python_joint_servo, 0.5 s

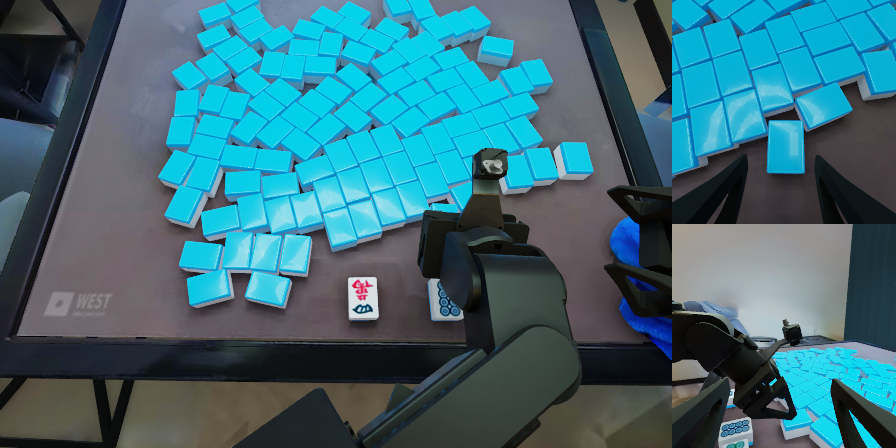R joints -45 29 43 -43 -17 65 -50, 541 -162 161, 30 92 26, 95 -31 -1, 79. L joints 51 1 -70 62 50 54 -45, 589 -34 58, 65 -3 -76, -6 -100 -1, 53. Camera 418 111 485, 37 0 -93, -1 -100 -1
right.servo_j([-0.794, 0.501, 0.754, -0.754, -0.294, 1.128, -0.877])
right.gripper.move(0.079)
left.servo_j([0.884, 0.010, -1.221, 1.085, 0.878, 0.941, -0.781])
left.gripper.move(0.053)

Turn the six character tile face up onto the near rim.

right.gripper.move(0.080)
left.servo_j([0.875, 0.037, -1.203, 1.022, 0.894, 0.912, -0.748])
left.gripper.move(0.054)
